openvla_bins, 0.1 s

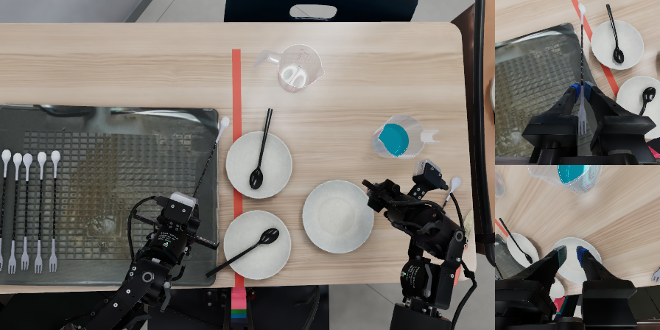R 260 54 779, -18 -26 95, 79 53 30, 16. L -112 72 768, 24 -58 78, 93 37 -1, 5. Camera 857, 4 -7 -100

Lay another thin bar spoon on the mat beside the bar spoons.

147 136 132 129 138 126 46 107 134 129 130 131 120 0
